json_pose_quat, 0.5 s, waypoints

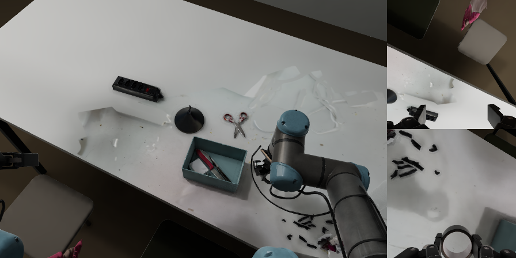R 456 -298 99, 0 0 -100, 0 100 0, 45. L 373 364 414, 47 -1 -88, -1 100 -1, 87. Camera 2 -31 1105, 54 -2 -84, -4 -100 0
{"right": {"position": [0.456, -0.298, 0.099], "rotation": [0.002, 0.001, -1.000, 0.000], "gripper": 0.045}, "left": {"position": [0.373, 0.364, 0.414], "rotation": [0.241, -0.004, 0.971, -0.006], "gripper": 0.087}}

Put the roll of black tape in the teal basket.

{"right": {"position": [0.456, -0.298, 0.113], "rotation": [0.000, 0.001, -1.000, -0.003], "gripper": 0.006}, "left": {"rotation": [0.241, -0.004, 0.970, -0.005], "gripper": 0.088}}
